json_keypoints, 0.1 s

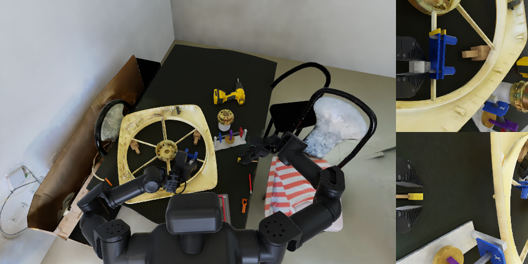R 497 -272 38, 6 58 -81, 99 -10 0, 32. L 464 11 69, 66 -27 -70, -37 -93 0, 18. Camera -105 -22 1185, 57 -1 -82, -4 -100 -2
{"right": {"points": [488.9, -341.5, 134.8, 470.7, -268.9, 37.5, 522.3, -274.2, 37.7]}, "left": {"points": [385.4, 43.4, 153.1, 457.3, -6.4, 68.8, 471.5, 29.0, 68.7]}}

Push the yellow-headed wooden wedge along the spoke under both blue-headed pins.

{"right": {"points": [490.2, -336.4, 128.1, 471.3, -264.0, 30.6, 523.9, -269.1, 30.9]}, "left": {"points": [385.4, 43.4, 153.1, 460.7, 2.0, 68.8, 468.2, 20.6, 68.7]}}
